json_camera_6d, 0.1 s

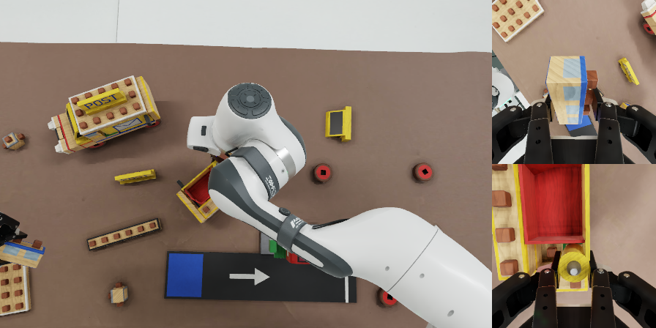R -67 4 811, -22 30 93, -64 -76 10, 31. L -413 147 561, -3 15 99, 40 -90 15, 44. Camera 878, 2 -15 -99
{"right": {"position": [-0.067, 0.004, 0.811], "rotation": [-0.737, 0.573, -0.359, -0.641, -0.761, 0.101], "gripper": 0.031}, "left": {"position": [-0.413, 0.147, 0.561], "rotation": [-0.915, -0.402, 0.035, 0.403, -0.903, 0.149], "gripper": 0.044}}

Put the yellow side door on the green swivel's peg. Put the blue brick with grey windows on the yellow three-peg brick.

{"right": {"position": [-0.068, 0.005, 0.813], "rotation": [-0.737, 0.573, -0.357, -0.641, -0.761, 0.102], "gripper": 0.000}, "left": {"position": [-0.413, 0.147, 0.561], "rotation": [-0.915, -0.402, 0.035, 0.403, -0.903, 0.149], "gripper": 0.004}}
